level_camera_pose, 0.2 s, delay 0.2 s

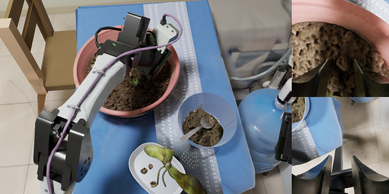R 306 617 166, 9 87 48, 98 0 -19, 31. L 11 720 458, 51 74 44, 65 0 -76, 38. Camera 824, -2 90 44, 100 2 0
R576654291509587548598500481031 L503680365551574544565500424038

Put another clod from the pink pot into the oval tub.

R576654291509588547598500481031 L503682364551575542565499424039
